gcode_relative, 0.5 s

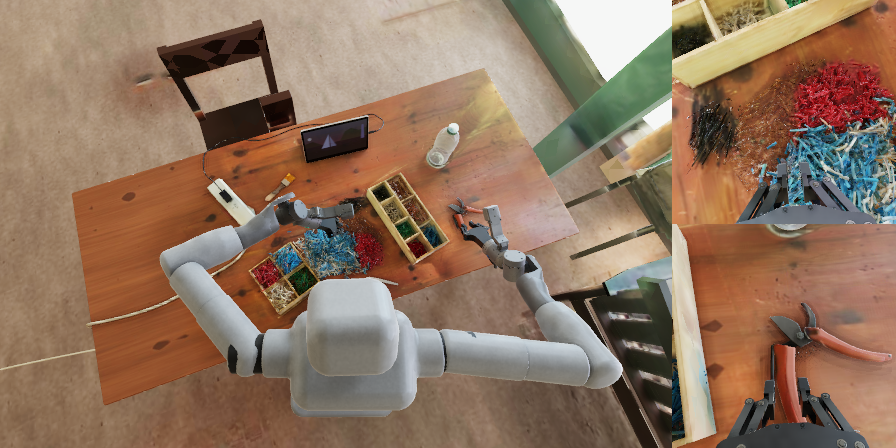R 408 -434 64, 71 21 -67, 28 -96 0, 22. L 400 11 75, 8 -59 -81, -99 -13 0, 12. Camera 17 36 1271, 31 -1 -95, -1 -100 0

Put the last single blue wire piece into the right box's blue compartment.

T1 G91 G1 X0.0 Y0.0 Z0.0 A0.0 B0.0 C0.0 S22.7
T2 G91 G1 X2.1 Y73.3 Z-7.3 A3.3 B0.6 C-2.9 S11.2
